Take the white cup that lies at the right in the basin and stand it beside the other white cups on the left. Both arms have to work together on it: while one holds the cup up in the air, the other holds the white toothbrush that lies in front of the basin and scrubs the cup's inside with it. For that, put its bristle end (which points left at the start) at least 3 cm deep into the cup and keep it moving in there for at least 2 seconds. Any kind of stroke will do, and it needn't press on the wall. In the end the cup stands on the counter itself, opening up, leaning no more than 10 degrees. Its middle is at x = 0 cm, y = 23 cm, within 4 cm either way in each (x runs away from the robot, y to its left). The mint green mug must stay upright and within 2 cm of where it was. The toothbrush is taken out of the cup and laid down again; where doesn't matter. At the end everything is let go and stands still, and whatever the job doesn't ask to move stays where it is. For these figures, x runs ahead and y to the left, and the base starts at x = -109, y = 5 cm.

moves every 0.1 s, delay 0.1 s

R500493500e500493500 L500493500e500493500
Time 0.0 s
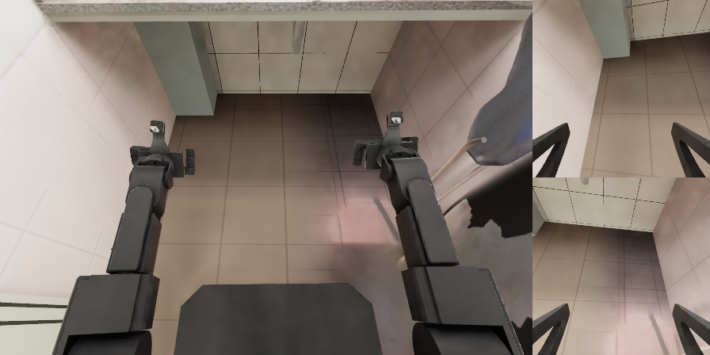C560 R572629353507553585599488499099e577606235 L431632349485556582598517507099e430606232

R498485500e499486500 L501486500e501486500
R498479500e499479500 L501479500e501479500
R499473500e499473500 L500473500e500473500
R499469499e499469500 L500469500e500469500
R499465500e499465500 L500465500e500465500
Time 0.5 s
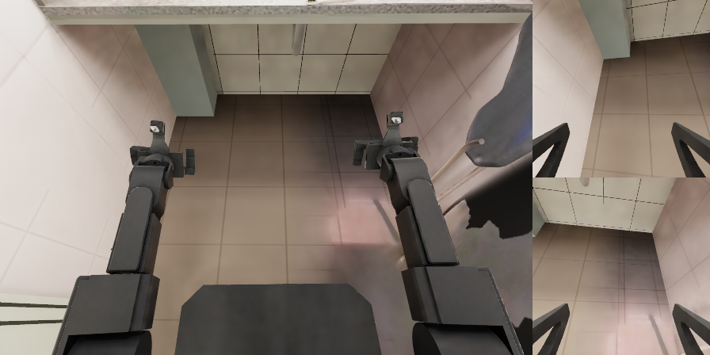C560 R574626353507553585599488499099e579604236 L433630350485556581598517506099e432604233

R499462500e499461500 L500462500e501461500
R499458500e499458499 L502458501e501458499
R500457501e499454499 L501457501e501454500
R499457501e498450500 L501457501e502450500
R498457501e497446499 L500456501e503446500
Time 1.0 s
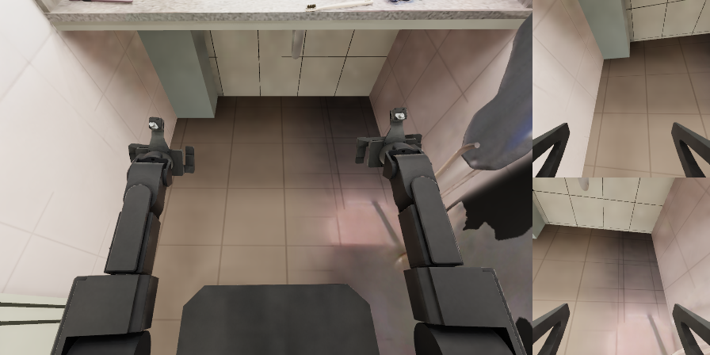C560 R571625350507554584599489499099e577606233 L430629346485557581598517506099e428606230

R498456502e495442499 L500457502e504442499
R498456502e494439499 L500457502e505439499
R498456503e494435499 L500457502e506435499
R498462503e493438499 L501462502e507438499
R498469503e491442499 L501469503e509442499
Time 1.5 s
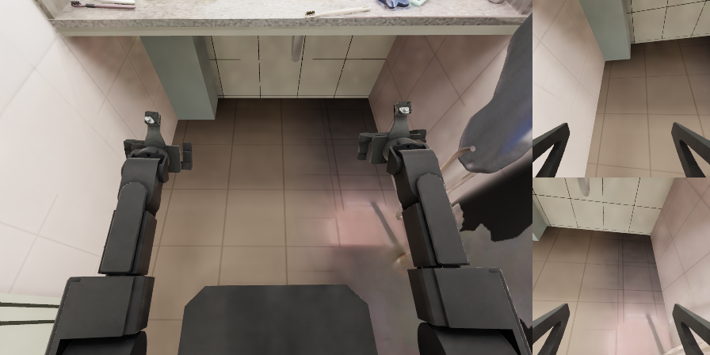C560 R575619351506554584599489500099e583604234 L434623346484557581598517507099e432604230

R498468502e491438498 L501467502e509438499
R498471501e491441498 L500471501e509441499
R498467502e490437498 L500467502e509437499
R498470501e491440498 L500470501e509440499
R498466502e490436498 L500466502e509436499
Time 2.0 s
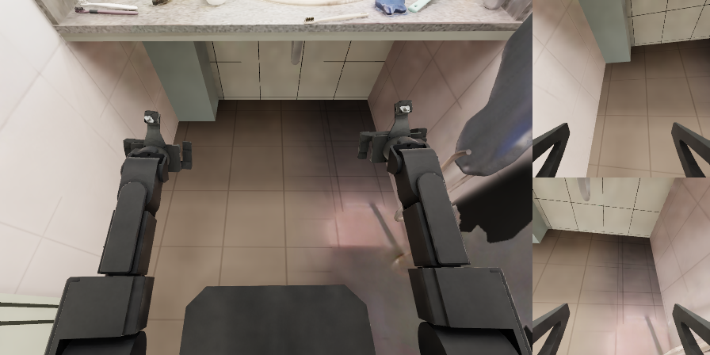C561 R575620351507553584599489499099e582605234 L434624347485557581598517506099e431605231

R498469502e491439498 L500469502e509439499
R498472502e491442498 L500471502e509442499
R498468502e491438498 L500468502e509438499
R498471501e491441498 L500471501e509441499
R498467502e490437498 L500467502e509437499
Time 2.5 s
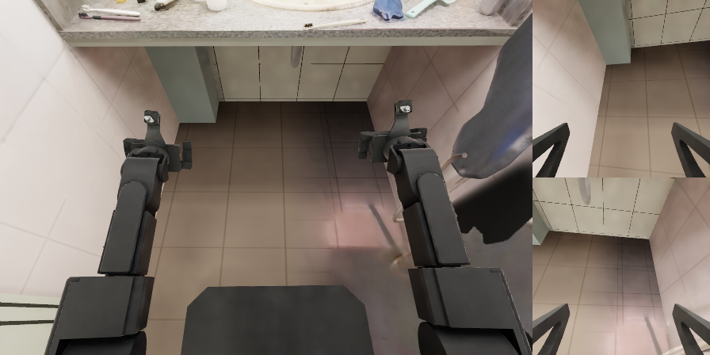C560 R576618350507553585599489499099e584603234 L435622346485557581598517506099e433603230

R498470501e491440498 L500470501e509440499
R499466502e491436498 L500466502e509436499
R498469502e491439498 L500469502e509439499
R498472502e490442498 L500471502e509442499
R498468502e490438498 L500468502e509438499
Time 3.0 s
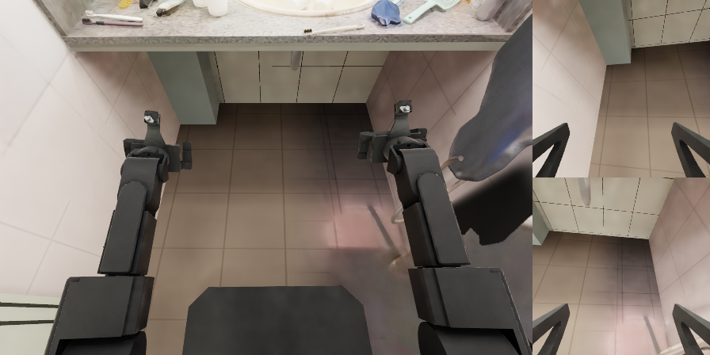C560 R574619350508553585599489498099e580604233 L433623348486556581598517505099e429604232

R499472501e491441498 L500471501e509441499
R499467502e491437498 L500467502e509437499
R499470501e491440498 L500470502e509440499
R498466502e491436498 L500466502e509436499
R498470502e491439498 L500469502e509439499
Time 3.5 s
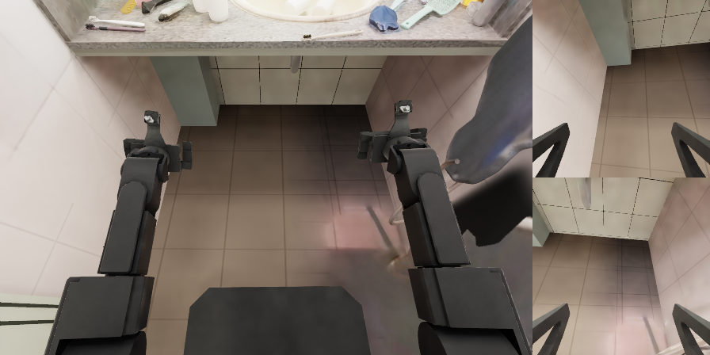C560 R574618352507553584599489500099e582603236 L433622347485557581598517507099e431603232

R498472502e490442498 L501472502e509442499
R498468502e491438498 L500468502e509438499
R499471501e491441498 L500471501e509441499
R498467502e490437498 L500467502e509437499
R499470501e491440498 L500470501e509440499
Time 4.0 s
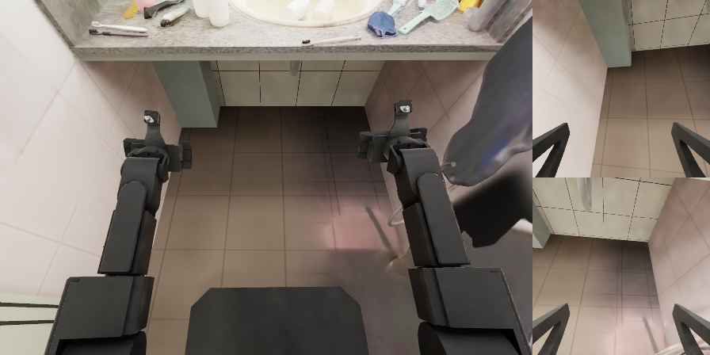C560 R575620352507553584599489499099e582605235 L434624348486557581598517506099e431605232

R499467502e491436498 L501466502e509436499
R499470502e490439498 L500469502e509439499
R498472502e490442498 L500472502e509442499
R499469502e491438498 L500468502e509438499
R499471501e491441498 L499471501e509441499
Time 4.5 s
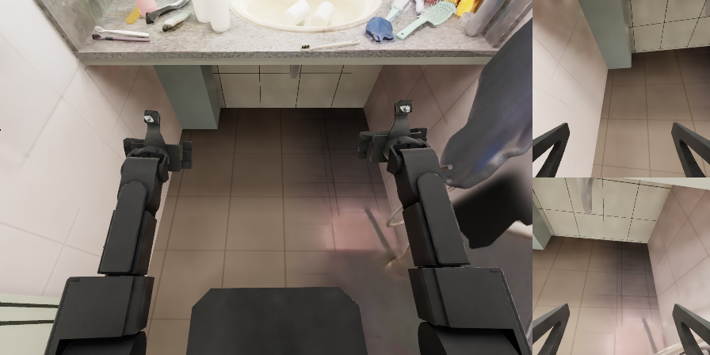C560 R572620351506553585599489500099e580605235 L431624346484556581598517507099e429605230

R498467501e490437498 L500467502e509437499
R499470501e491440498 L500470502e509440499
R499467502e491436498 L500466502e509436499
R499470502e490439498 L500469502e509439499
R498472502e490442498 L500472502e509442499
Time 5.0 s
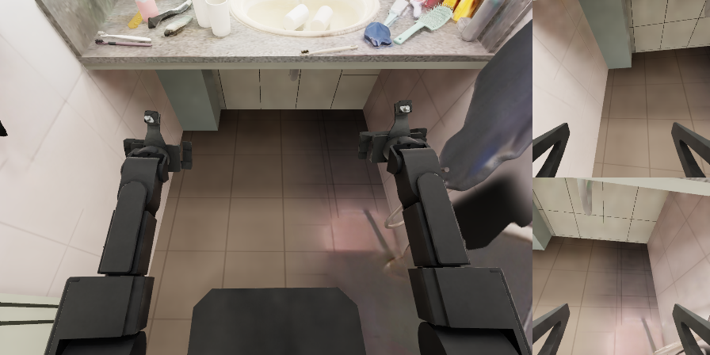C560 R571620348507553584599489499099e578605232 L430624344485557581598517506099e427605228

R499469502e491438498 L500468502e509438499
R499471501e491441498 L500471501e509441499
R498467501e490437498 L500467502e509437499
R498470501e490440498 L500471502e509440499
R499467502e491436498 L500466502e509436499
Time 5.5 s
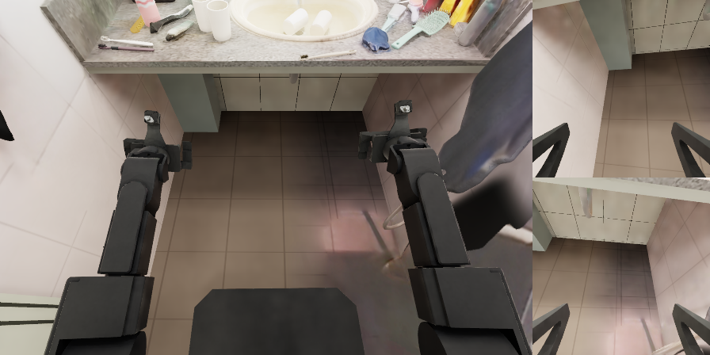C560 R572622351506553584599489500099e580607235 L431626346485557581598517507099e429607230

R499470502e490439498 L500469502e509439499
R498472502e490442498 L500472502e509442499
R499469502e490438498 L500468502e509438499
R499471501e491441498 L500471501e509441499
R499467501e491437498 L500467502e509437499
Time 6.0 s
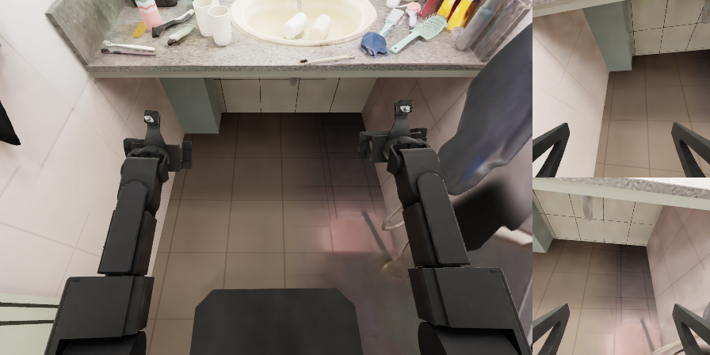C560 R574619351506553585599489500099e582604234 L433623346485557581598517507099e431604230

R499470501e491440498 L500471502e509440499
R498471502e490441498 L500471502e509441499
R499475502e490444498 L500474502e509444499
R499477501e491447498 L500477502e509447499
R499481500e491450498 L500480501e509450499
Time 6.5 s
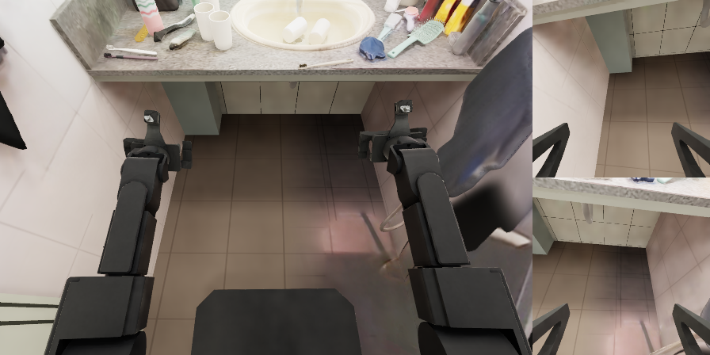C560 R574620351506552585599488500099e581605234 L433624346485555582598517507099e431605230

R499482500e491453498 L499483500e509453499
R499483500e492456498 L499483500e508456499
R498484499e492459498 L500484499e508458499
R498483499e492462498 L499483499e507461499
R498483500e493464498 L499483500e506464499
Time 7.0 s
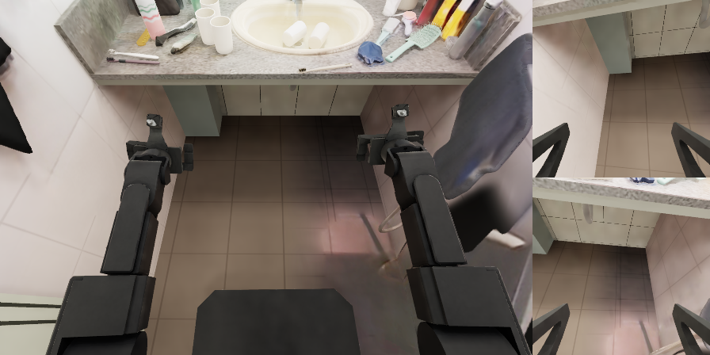C560 R575622351507552585599488500099e582604234 L435626347486556582598517506099e432604231

R501482500e495467499 L498483500e505467499
R501483500e496469499 L499483499e504470499
R500483500e497472499 L500482499e504472499
R499483500e498475499 L500482500e503475500
R500483500e498478499 L500483500e501478500
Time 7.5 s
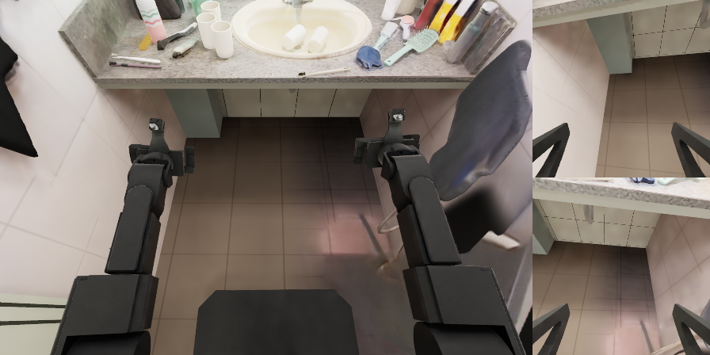C560 R573627352506553585599488500099e580606234 L432631347485556582598516507099e432606230

R500483500e499481499 L500484500e501480500
R500485500e499483499 L500485500e501483500
R500488500e500486499 L500488500e500486500
R500491500e500489499 L500491501e500489500
R500495500 L500494501
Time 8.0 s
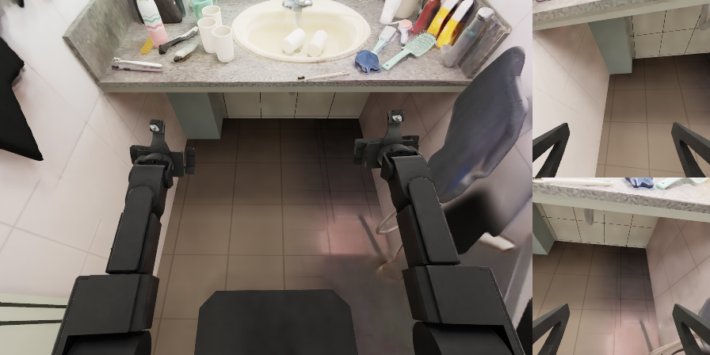C560 R579626353506553585599488500099e585605235 L438630348485556581598516507099e438604232

R500497500 L500497501
R499498500 L501498500
L501498500
L500498501
L500497501
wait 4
R497497502498495499500 L513495492498505500495
R492494505496490499500 L525492483496510501495
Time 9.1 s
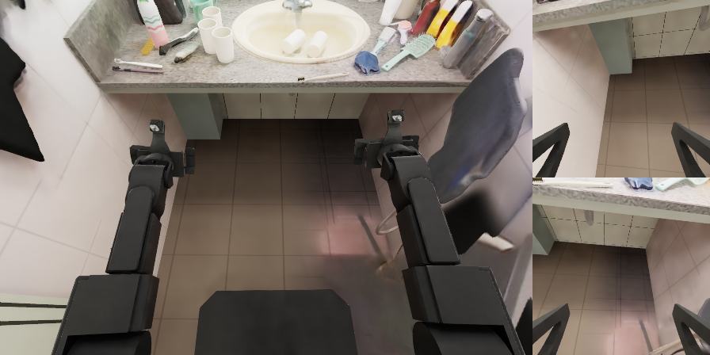C560 R575630354503554584599489504099e585607237 L437634347486558580598517506096e437608230

R494489508496489498500 L532487478497512501500
R499487510499493498500 L519490485499507501500
R496485511500493498500 L518489487499508501493
R491489509497489498500 L525489482497511501493
R491487511496488498500 L530487477497512501500
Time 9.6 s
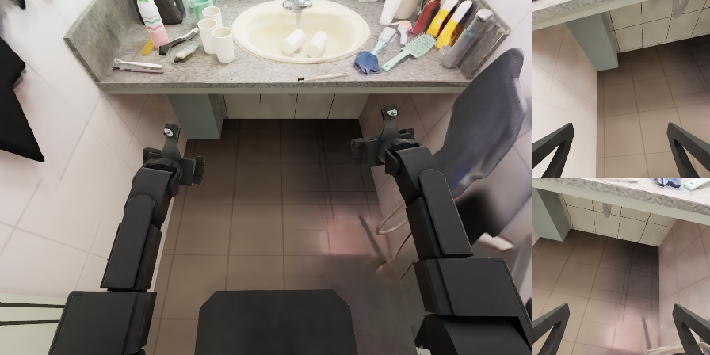C560 R571628355489560579597488522099e590605241 L450630339498562578598518488087e435607225

R499488511499494498500 L520490485499508501500
R498491509498493498500 L520488487499508501494
R492496506495489498500 L525489481496510501494
R495491511496489498500 L532487477497512501500
R499490511498494498500 L520491485499508500500
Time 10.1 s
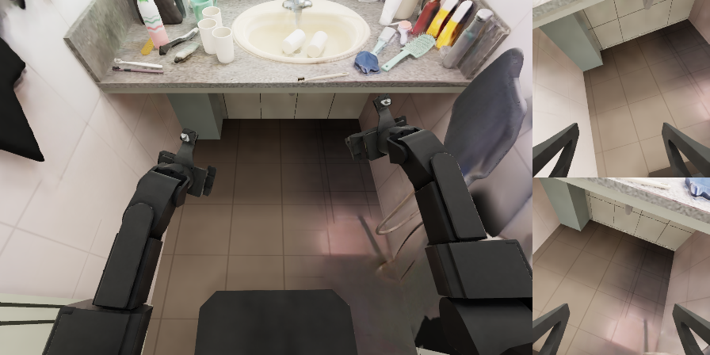C560 R567624358477565572591488539099e596602247 L462627330509567573594519471080e433607222

R499493508497494498500 L520490486498508500494
R493496506495490498500 L524490481496511502493
R495492510496489497500 L533486477497513501500
R500491510498494498500 L520490484499508500500
R499494508497494498500 L519491485499508500494
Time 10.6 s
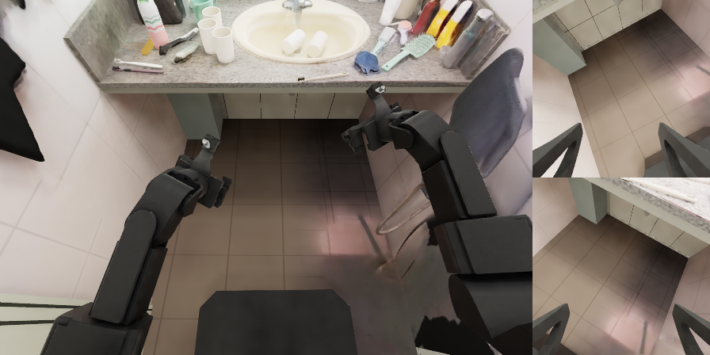C560 R564621361469569566585488552099e599597256 L473623323519571568588518456073e433606221

R494496506495490498500 L524491480496510501494
R495492511495489498500 L532488476496512501500
R501491510498494498500 L522490485499508500500
R501494509497494498500 L522490485499508499494
R496497505495490498500 L527491479496511500494
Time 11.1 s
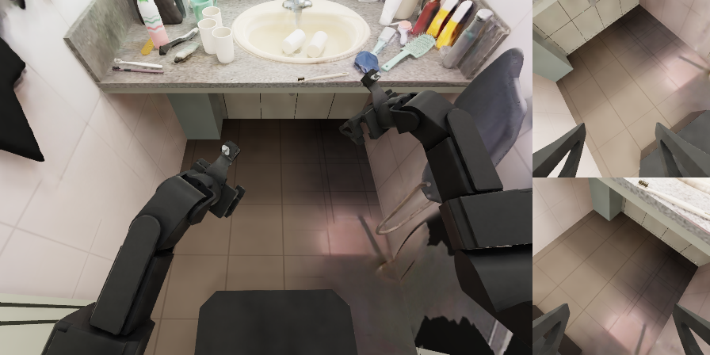C560 R559619362460574554574491567099e602593264 L483621315527576560581517443064e432606221

R496493511495489497500 L534487476496513500500
R501491510497494498500 L522488486499508500500
R501493509497495498500 L523487488499508499493
R496496505495490498500 L528487483497510500493
R496494509494489498500 L536483481498512499500
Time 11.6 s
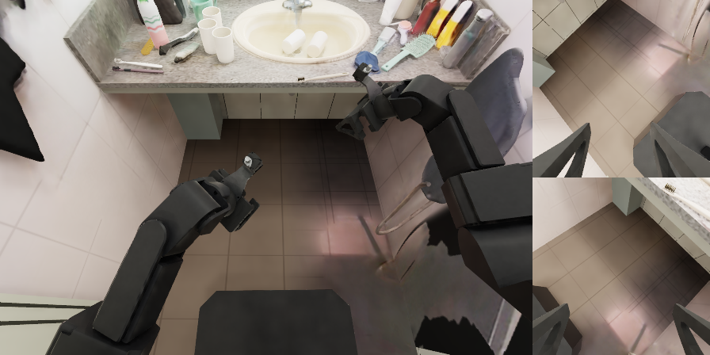C560 R555618364453578541561495579099e602587272 L494619306533581548569513429053e434607223

R501491511497495498500 L526485488500508498500
R501494509497495498500 L523486488499508498494e502499513
R496497504495490498500 L527487482497511500494e502499517
R495495509494490497500 L532484480498513501500
R497490511497495499500 L521487488499508499500
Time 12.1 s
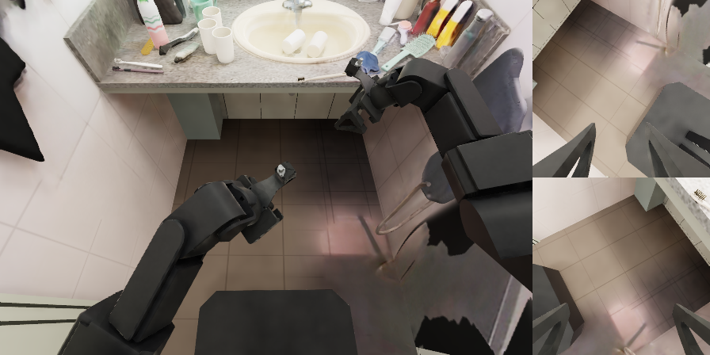C560 R553614367450582527547499588099e602580281 L507615297540584536556509418047e437608229

R498495506 L524487488499508498494
R498502499 L528487482497511500494e504497523
R498503498 L533484481498512499500e505497529
R497502499 L521487488501509500500
R497501499 L516491488499507499493
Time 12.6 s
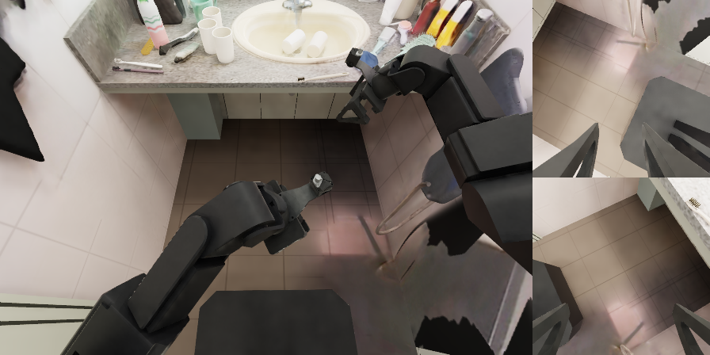C560 R553613369450582527546500589099e602577285 L518611290544586527544506410041e439607238

L517491487498507499493e498494524
L519489490499506499500e494490533
L512491493501507501500
L507495492499505501500
L507496492499504500500e494491520
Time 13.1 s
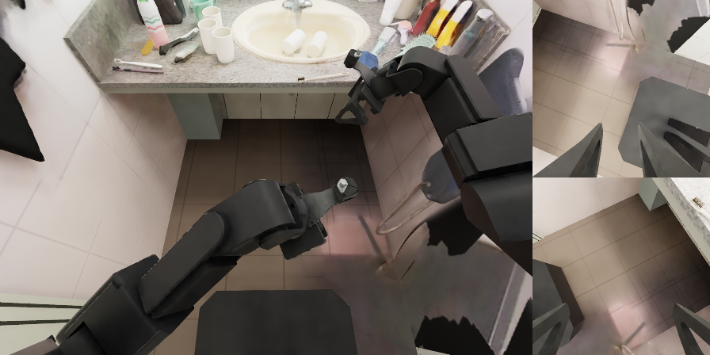C560 R552613368450582526546500589099e601577285 L525608286547586519536501407034e439605248

L506495495501504501500e493490523
L503496496500504501500
L506495493499504500500
L506496494500503500500e497490519
L505496496e495490519
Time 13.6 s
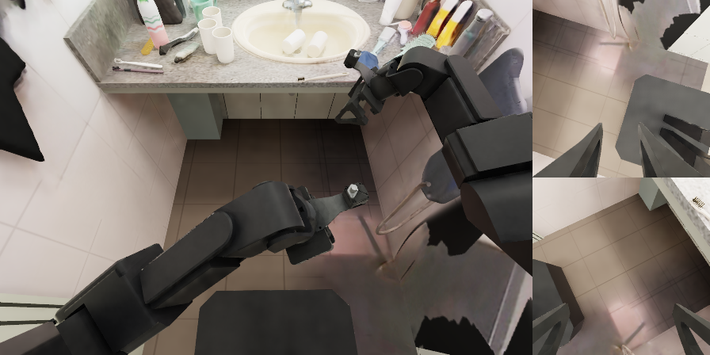C560 R552613368450582526546500589099e601577285 L529608283548586515533498406034e437603254

L499497499502503502500
L497498499
L499497498
L499498498
L499498498
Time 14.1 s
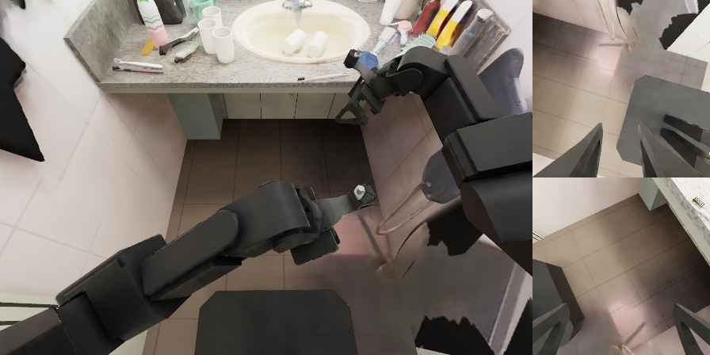C560 R552613368450582526546500589099e601577285 L529607284547587516531501405034e437601258

L499498498
L499498499
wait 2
B505499500
B509498500
B514497500
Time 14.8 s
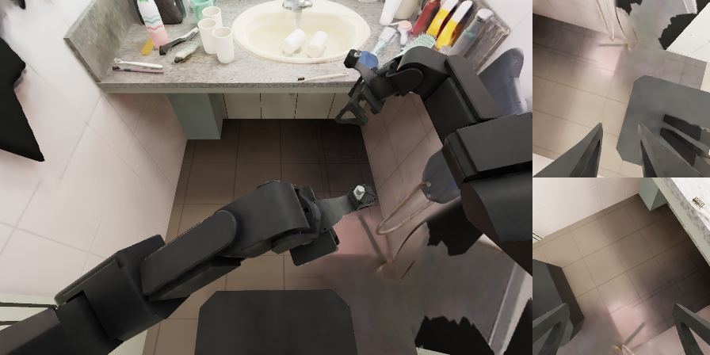C560 R552613369450582526546500589099e601577286 L528607284547587516531501405034e437601259

B518496501
B520496501
B520496501
B520495501
B520495501
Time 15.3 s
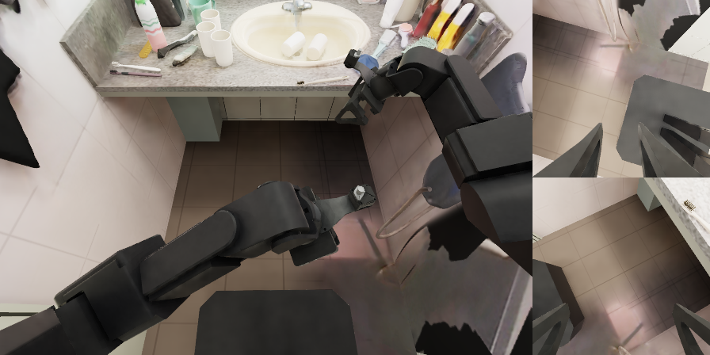C560 R551612368450582526546500589099e599576285 L527606283547587516530501405034e435600258

B520495501
B520495501
B520496501
B520496501
B520496501
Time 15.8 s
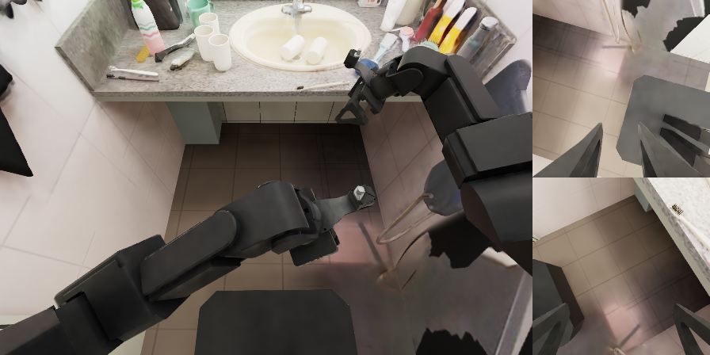C560 R548612366450582527548500588099e596576282 L523606281547587515529501404034e431600257

B520495502
B520495502
B520495501
B520495501
B520495501
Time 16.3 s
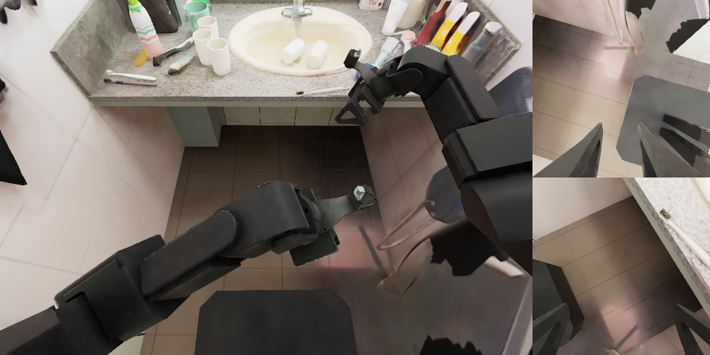C560 R550612368450582527547500588099e598576284 L525606283547587515529501404034e433600258

B520495501
B520495501
B520496502
B520496502
B520496501
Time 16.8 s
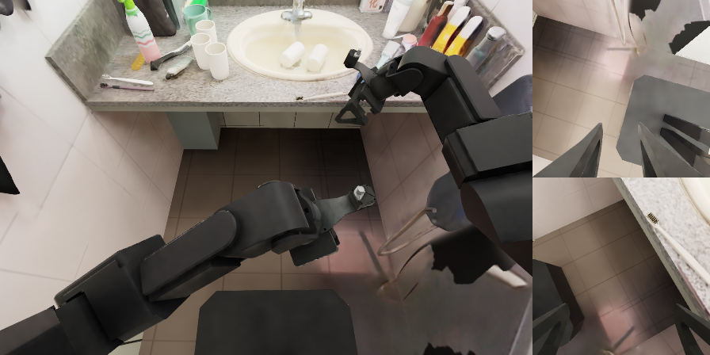C560 R549611367450582527547500588099e597575284 L524605283547587515529501404034e432599258

B520495501
B520495501
B520495501
B520495501
B520495501
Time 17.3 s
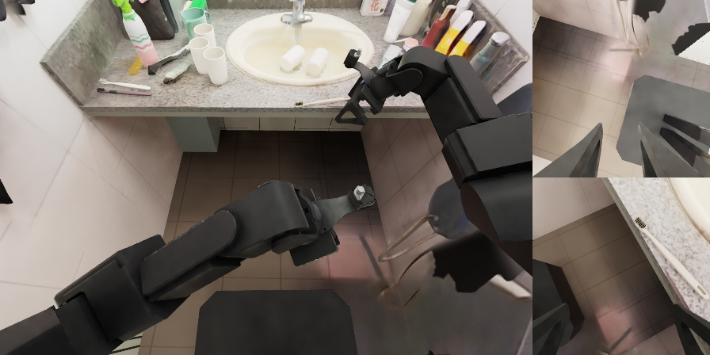C560 R549611366450582527548500588099e596575282 L524605281547587515529501404034e431599257

B520496502
B520496502
B520496502
B520495501
B520495501
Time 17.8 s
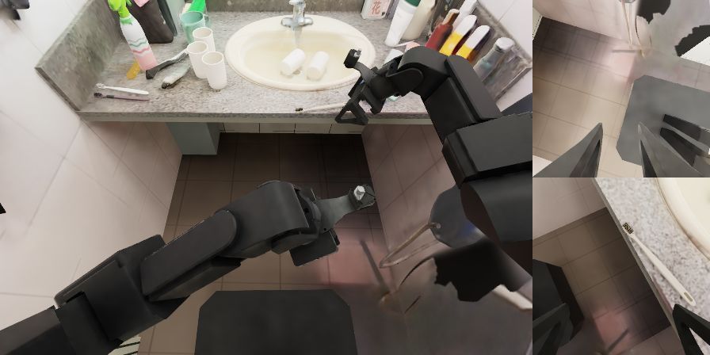C560 R549610367450582527547500588099e597574283 L524604282547587515530501404034e432598257

B520495501
B520495501
B520495501
B520495501
B520495501
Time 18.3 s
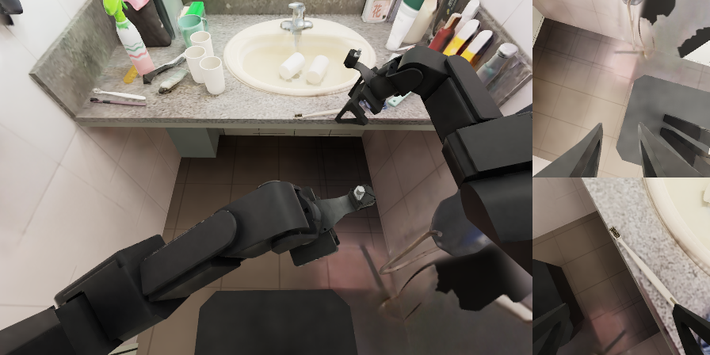C560 R551610365450582527547500588099e598574281 L526604280547587515529501404034e434598256

B520496502
B520496502
B520496501
B520495501
B520495501
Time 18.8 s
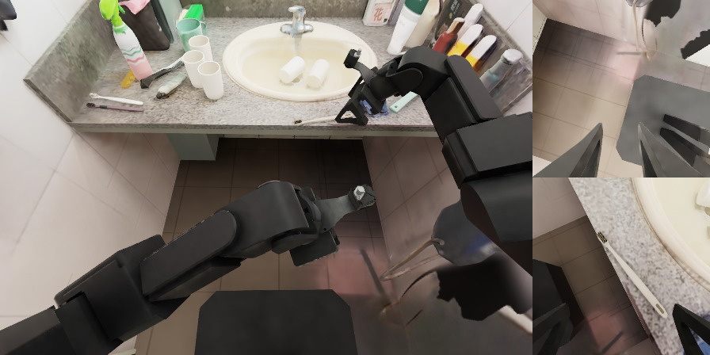C560 R548611371450582527547500588099e596575287 L523605286547587515530501404034e431599261

B520495501
B520495502
B520495501
B520495501
B520496501
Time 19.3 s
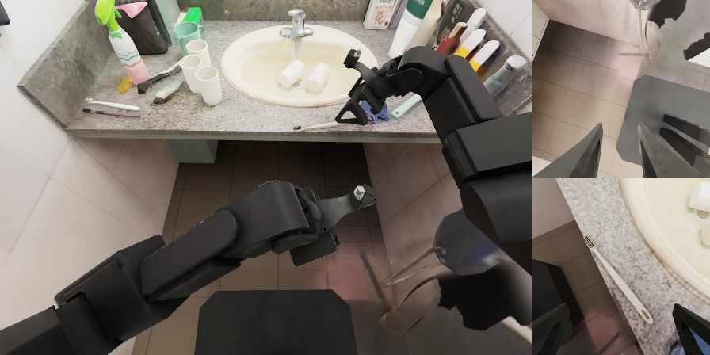C561 R551611367450582527548500588099e598575283 L526605283548587514528501404034e433599259

B520496502
B520496502
B520495502
B520495501
B520495501
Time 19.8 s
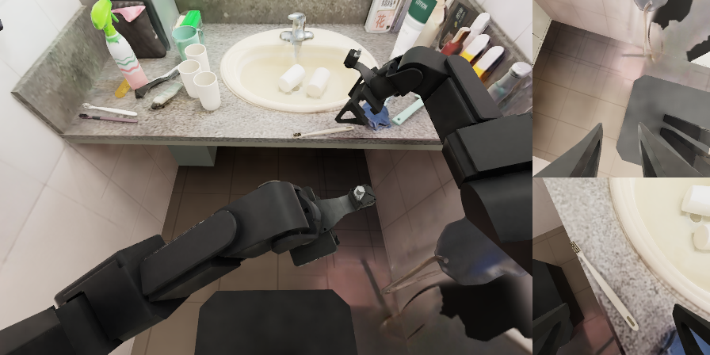C560 R550612369450582527547500588099e598575285 L525605284547587515529501404034e433599260

B520495501
B520495501
B520495501
B519496501
B519496501
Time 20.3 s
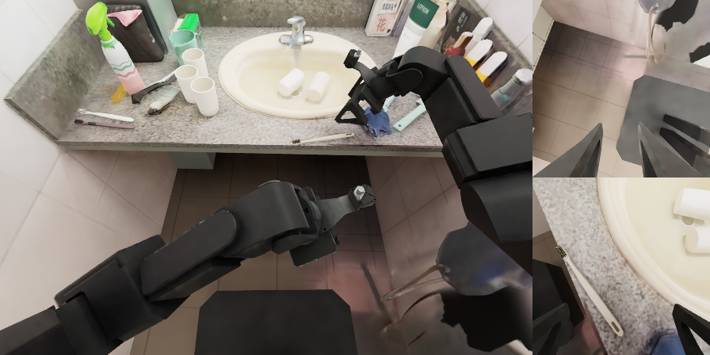C560 R551613367450582527548500588099e599577283 L526606282547587515529501404034e434600258

B519496502
B520495502
B520495501
B520495501
B520495501
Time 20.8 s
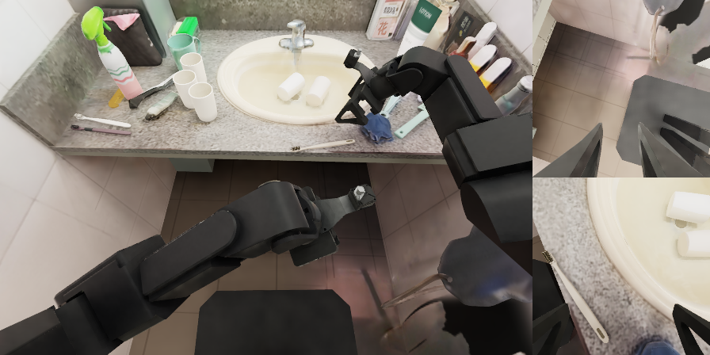C560 R550611369450582526546500589099e599575286 L526605284547587516530501405034e434599259

B520495501
B520495501
B520495502
B520496502
B520496501
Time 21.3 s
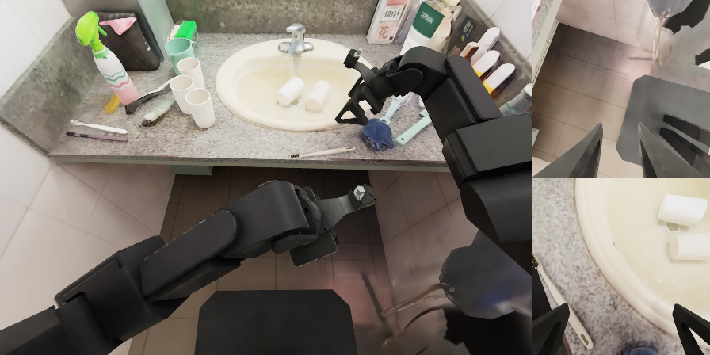C560 R551609370450582526546500589099e599573286 L527603285547587515530501405034e435597259

B520496501
B520495501
B520495501
B520495501
B520495502
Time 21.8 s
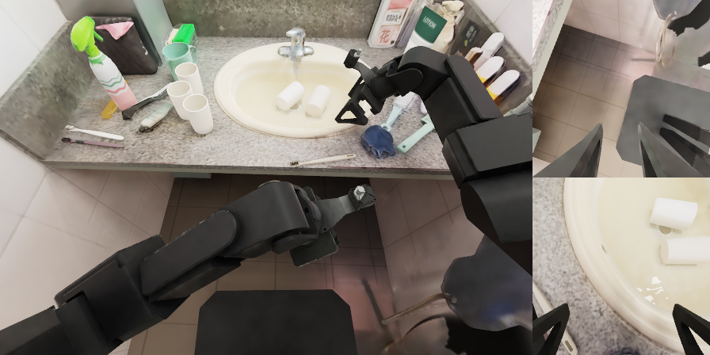C560 R547609368450582527547500588099e595573285 L522603283547587515529501404034e430597259

B520495502
B520495501
B520495501
B520496501
B520496501
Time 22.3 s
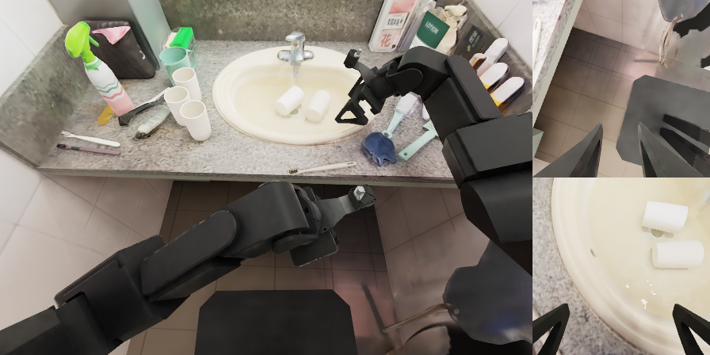C560 R551606368450582527548500588099e599570284 L526599283547587515529501404034e434594259

B520496501
B520495502
B520495502
B520495501
B520495501
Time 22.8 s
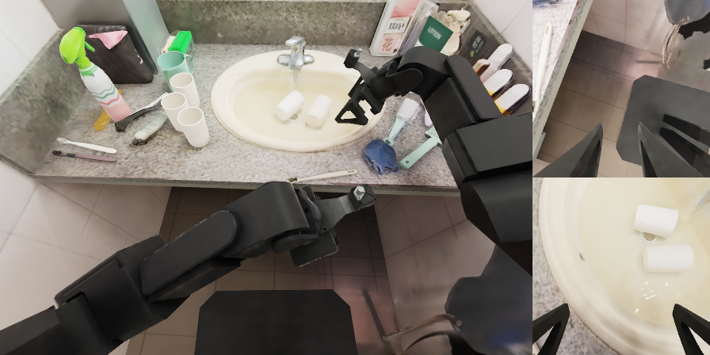C561 R551613367450582526547500588099e599577283 L526607282547587515530501405034e434601257

B520495501
B520495501
B520496502
B520496501
B520496501
